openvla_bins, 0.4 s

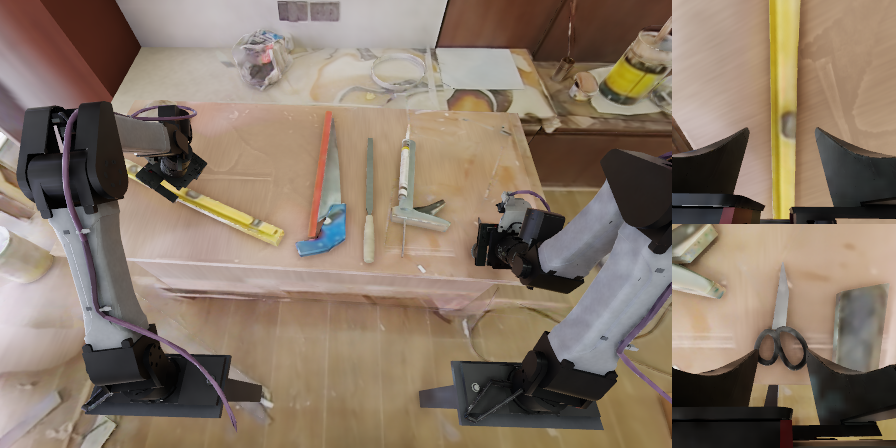R 380 69 785, 4 -21 98, 100 3 -4, 62. L -416 -100 854, -52 19 83, 44 -78 45, 87. Camera 759, -1 -49 -87

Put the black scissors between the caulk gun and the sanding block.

128 133 136 128 128 129 61 128 128 128 128 128 128 255
